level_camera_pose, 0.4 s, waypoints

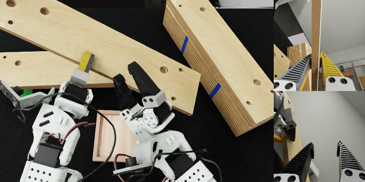R -4 309 173, -55 -41 73, 61 -80 1, 26. L -66 338 215, 25 1 97, 33 -94 -7, 8. Camera 573, 3 90 43, 100 -3 0
R499577293445459573561420501026 L484585304525501597533406493008

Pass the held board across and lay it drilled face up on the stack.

R495591294438477575529404494025 L483586305525502597522403496000
